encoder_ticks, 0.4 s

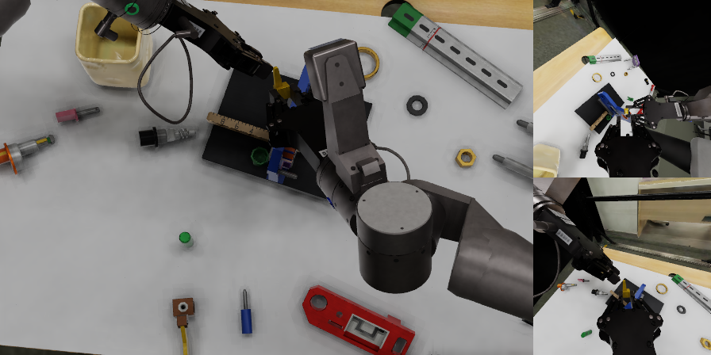R joints 54 42 -92 -114 86 8 -46, 430 1 190, 66 45 -60, 44 -88 -18, 15. L joints -70 37 81 -74 -76 58 -39, 455 37 224, -12 -71 -69, -66 -46 60, 21. Camera 149 -7 1087, 20 2 -98, 10 -99 0
2662,2529,1000,747,3026,2140,1521,15,1249,2465,2973,1205,1181,2706,1603,21

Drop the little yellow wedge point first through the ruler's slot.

2662,2529,1000,747,3026,2140,1522,0,1232,2446,3025,1210,1134,2674,1637,23
